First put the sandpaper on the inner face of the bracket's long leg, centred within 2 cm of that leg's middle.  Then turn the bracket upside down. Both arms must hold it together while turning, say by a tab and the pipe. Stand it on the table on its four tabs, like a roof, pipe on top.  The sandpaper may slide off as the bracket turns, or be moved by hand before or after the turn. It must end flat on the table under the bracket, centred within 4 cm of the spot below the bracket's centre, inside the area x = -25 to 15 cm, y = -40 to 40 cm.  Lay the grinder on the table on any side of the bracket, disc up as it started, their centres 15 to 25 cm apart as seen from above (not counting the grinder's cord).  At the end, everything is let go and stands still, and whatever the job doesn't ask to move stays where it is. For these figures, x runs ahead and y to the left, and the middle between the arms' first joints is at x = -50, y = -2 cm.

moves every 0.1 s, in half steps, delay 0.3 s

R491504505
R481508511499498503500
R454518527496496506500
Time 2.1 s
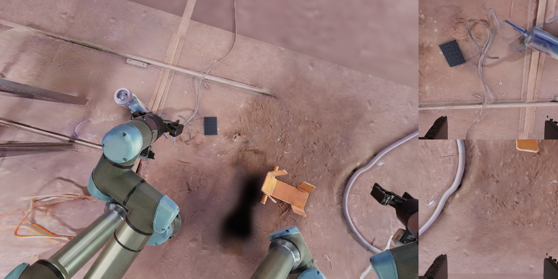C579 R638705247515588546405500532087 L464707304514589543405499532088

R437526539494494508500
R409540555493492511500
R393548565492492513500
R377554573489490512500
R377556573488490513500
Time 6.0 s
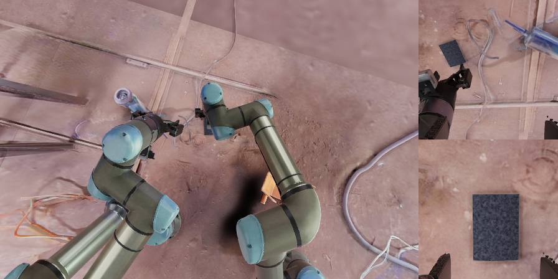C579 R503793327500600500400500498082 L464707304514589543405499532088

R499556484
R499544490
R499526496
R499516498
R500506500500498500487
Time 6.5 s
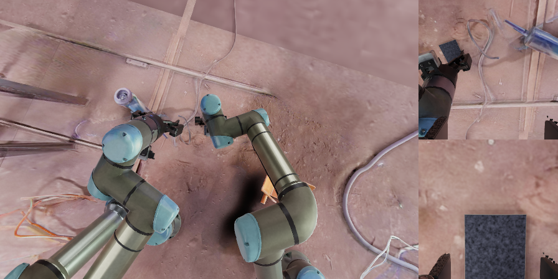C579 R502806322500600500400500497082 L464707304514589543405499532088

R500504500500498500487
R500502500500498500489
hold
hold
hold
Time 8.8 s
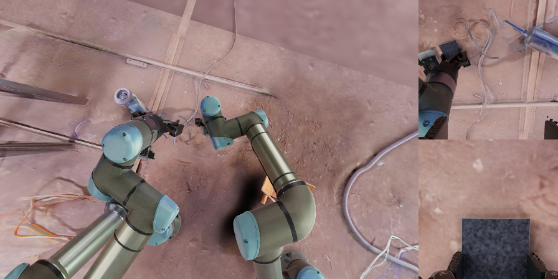C579 R502809321500600500400500497061 L464707304514589543405499532088

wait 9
R500492500
R500486500
R510470492500506500490
R521458486500510500490
R545446465500522500490
R562444453500530500490
R583440435502542499490
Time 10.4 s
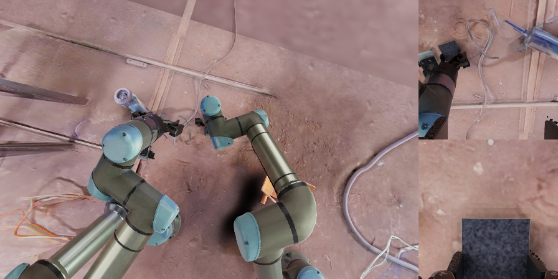C579 R503806321500600499400500499061 L464707304514589543405499532088

R593444427502548499490
R600444416502554499490
R599442415501554502490
R597436413501554502490
R595434414501552502490
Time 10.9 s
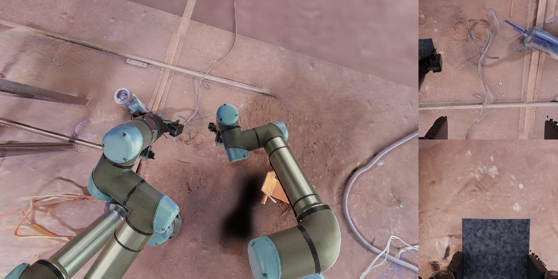C579 R519794307500600499404501528061 L464707304514589543405499532088

R590432411502552499490
R589432410502552499490
R587432408500554500490
R589434408500554500490
R589442408500558500490
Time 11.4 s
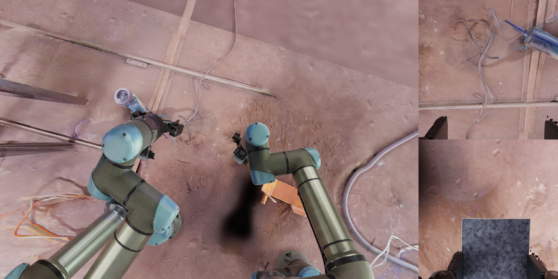C579 R541780287500600500424500565061 L464707304514589543405499532088

R592450405502560499490
R596470405500564500490
R598484404500566500490
R601514412500568500490
R600530416502568499490
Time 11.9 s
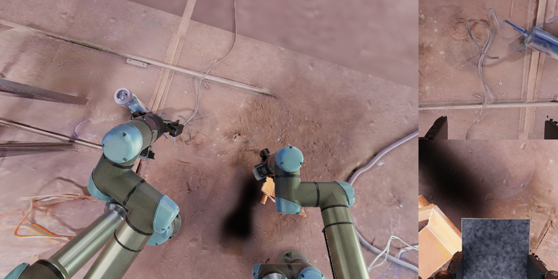C579 R561767265500600500461500592061 L464707304514589543405499532088

R597556426500564500490
R593566434500562500490
R578568450500552500490
R562560459502544499490
R540542475502528499490
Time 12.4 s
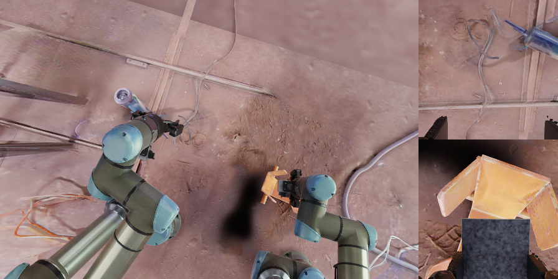C579 R584773246500600500513500599061 L464707304514589543405499532088

R528528482500518500490
R511512494500506500490
R505506496
hold
hold
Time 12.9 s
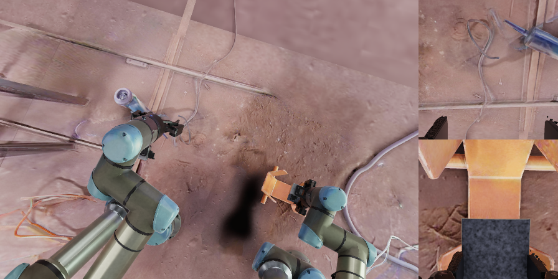C579 R596784238500600500539500592061 L464707304514589543405499532088

hold
R496510501
R495518504
R488544508
R482562510
R481582511
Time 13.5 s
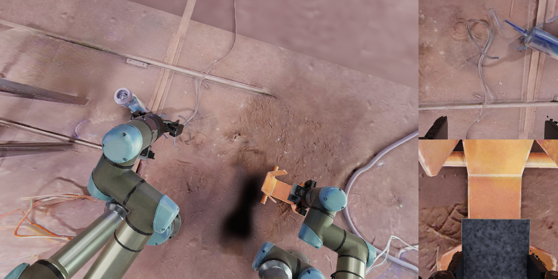C579 R596785238500600500539500592061 L464707304514589543405499532088

R484584508
R491574503
R496556501
R498532501
R498518501
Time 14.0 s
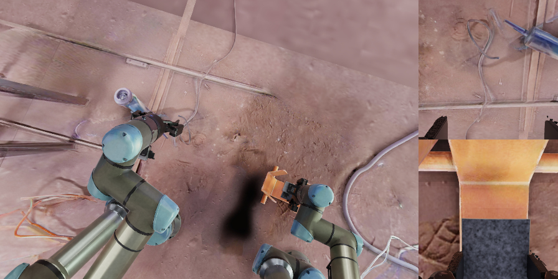C579 R592800241500600500539500592061 L464707304514589543405499532088

R497506499
hold
hold
hold
hold
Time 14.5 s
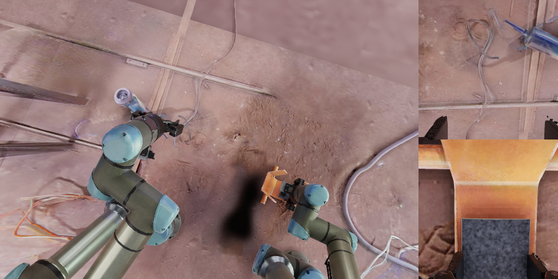C579 R592807241500600500539500592061 L464707304514589543405499532088

R500500500500500500514
R500498500500500500513
R500498500500500500513
hold
hold
hold
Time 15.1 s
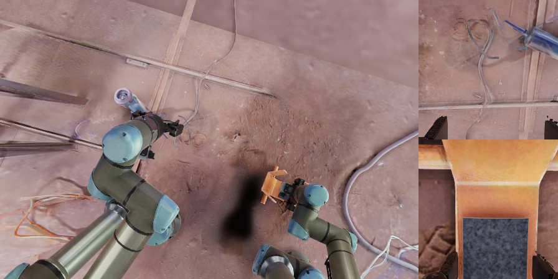C579 R592806241500600500539500592072 L464707304514589543405499532088

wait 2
R502490499 L511504496497498499500
R504482499 L521506493495496498500
R509456497 L549516483489490493494
R513438495 L571524478484486491494
R521420495497500510500 L603536466476478487487
R527416493494500519500 L622544460471474485493
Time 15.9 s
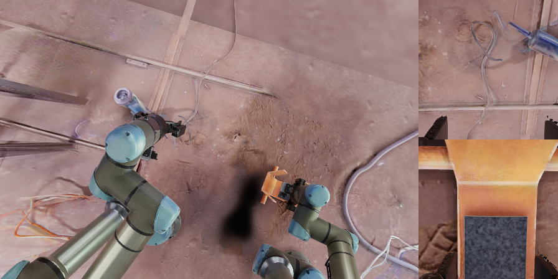C579 R592804240500600500539500592074 L467708303514590541405501530087

R536426494493500541488 L637546454469470485486
R539440495495502553488 L639550454468470488493
R545464497502506567479 L639552454468468492486
R545476497509508573489 L639554454466468493493
R549486500524516574480 L639556456467466497486
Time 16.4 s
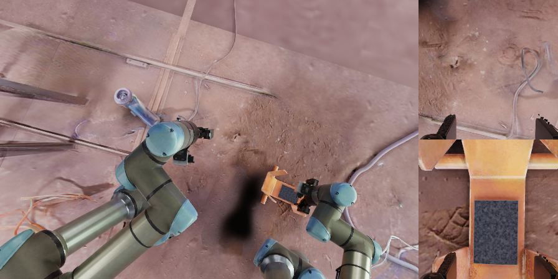C579 R598787239484599496538510592067 L492716294518595526402516510071

R549488502533522571490 L637558454468466499493
R549492502544532561490 L635562455470466504486
R547494503551538554500 L635562455470466504493
R541498503550540540500 L633566456471464508486
R537498502545538533500 L633568456472464510493
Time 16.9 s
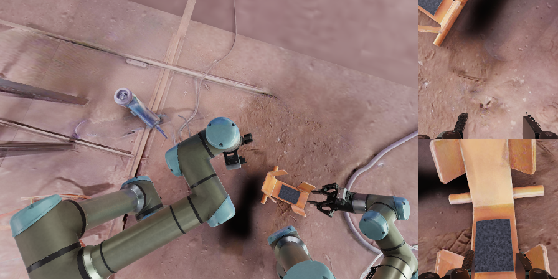C579 R609782238434574515540518590041 L524729284517598505404517479053

R526500502533530520500 L629572457475466513487
R520498502527524516500 L629574457476466515494
R509500501513512506500 L627576458476466517492
R504500501505506502500 L627578458477464519500
L625582458478466522500
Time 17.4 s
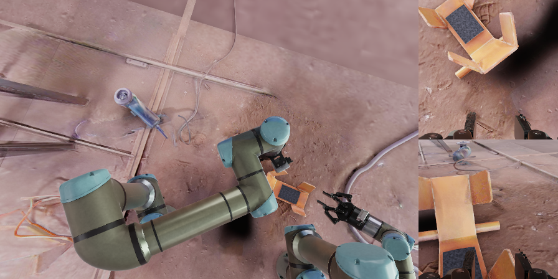C579 R617781239427541555561502579040 L554745274510599487413503451036

L625582457481466524500
L623584457481466526500
L621586458484466527500
L620586460485468529500
L618584461487470530500
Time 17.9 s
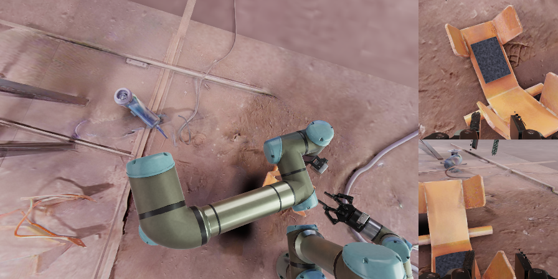C579 R618781239429538559564500577040 L586765263499595470434477429030

L598572466490474525500
L581562472493478522500
L553542482495484515500
L538530487498490511500
L514514493499496504500
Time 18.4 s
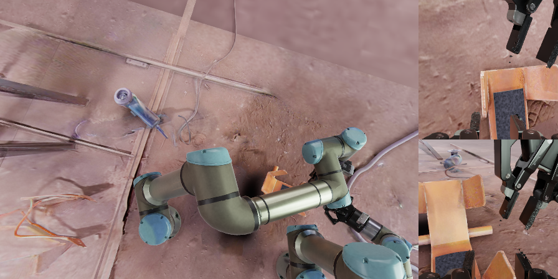C579 R618781239429538559564500577040 L609781255488591460457459420030

L505506496
hold
hold
hold
L499506498
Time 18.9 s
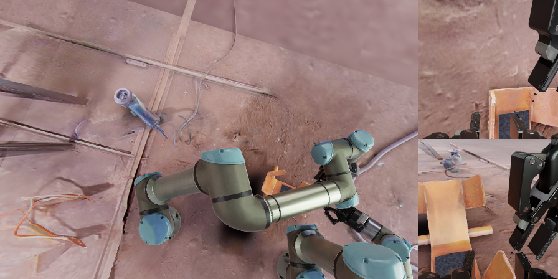C579 R618781239429538559564500577040 L615786253485590458464456418030

L498514494
L495532487
L493546481
L491560475498498501500
L490568472
L490560472
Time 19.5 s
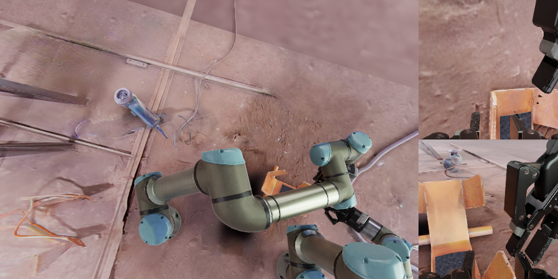C579 R618781239429538559564500577040 L615790252486590458464456418030

L491550475
L495530485
L497520491
L499508496500500500489
L499508498501500502490
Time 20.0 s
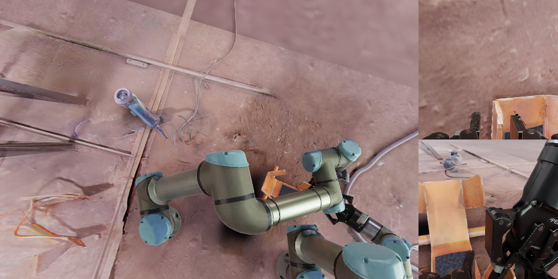C579 R618781239429538559564500577040 L613802246486589457465455418030

L500504500501500502481
L500502500500500500491
L499502498500500500485
L499502498500500500493
L500500500500500500490
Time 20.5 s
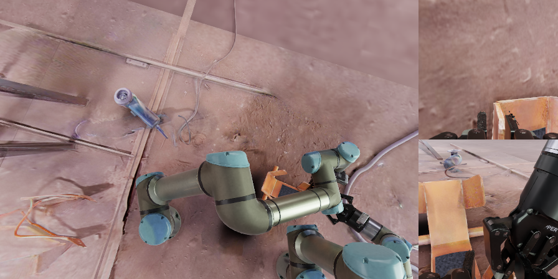C579 R618781239429538559564500577040 L613803246486589458465455418015

L501500502500500500494
L501500502500500500494
L501500502500500500494
hold
hold
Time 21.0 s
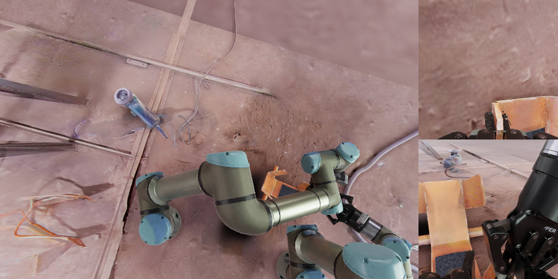C579 R618781239429538559564500577040 L612803246486589458465455418006

L503498501
L503496501
L509494514500492500494
L517494524500486500494
L528494545500472500494
L535496558500466500494
L532498574500458500494
L529500577500456500494
L518500583500454500494
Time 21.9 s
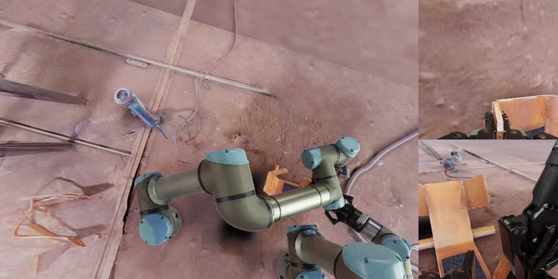C579 R618781239429538559564500577040 L616802252490590457474456414006

L514500584499452498494
L502500584499452498494
L495502582498452501494
L485500584498452501494
L480496583500450500494
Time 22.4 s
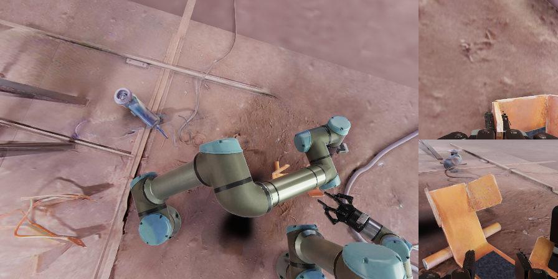C579 R618781239429538559564500577040 L621802270507590456506456411006

R497504503 L468498579500450500494
R495508504 L463496576500450500494
R486522513 L454496573500450500494
R479530518 L450496568500450500494
R471538525 L450496558500454500494
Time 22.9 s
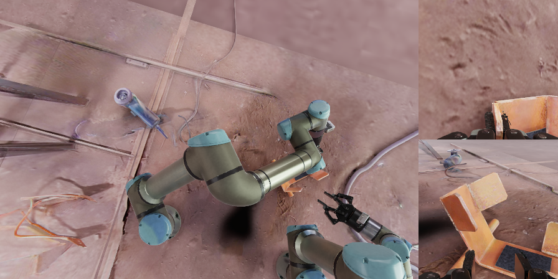C579 R618781239429538559564500577040 L616802289523589462541455420006

R470540523 L454498550502458499494
R473534520 L467498533502472499494
R480526515501498502500 L478500522500482500494
R490512508 L491500510500494500494
R495506504 L495500504
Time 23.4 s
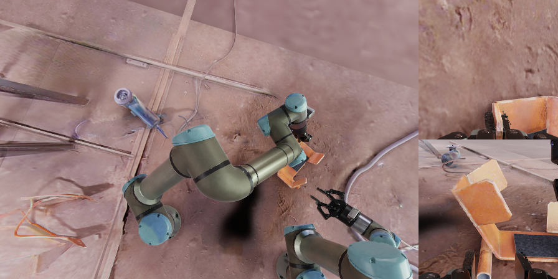C579 R613789244429538559564500577040 L606802303535590472566456440006

hold
hold
hold
R495504504
R492508507
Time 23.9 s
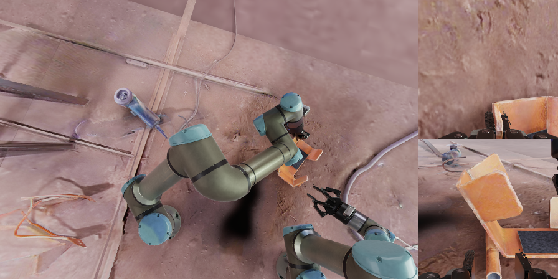C579 R611791245428537559564500577040 L604802305536590474569456443006

R479520518
R469530526
R457540534
R454542537
R455540535
R460538531
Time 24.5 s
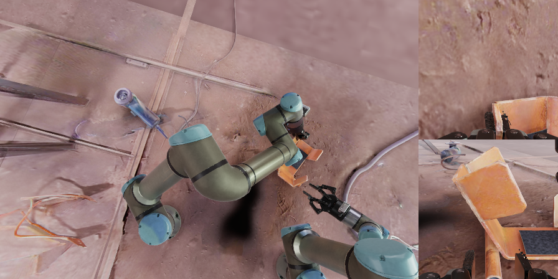C579 R607795249428537559563500577040 L604802305536590474569456443006

R471530521
R478524516
R488514508
R493508505
R498504501500502500488
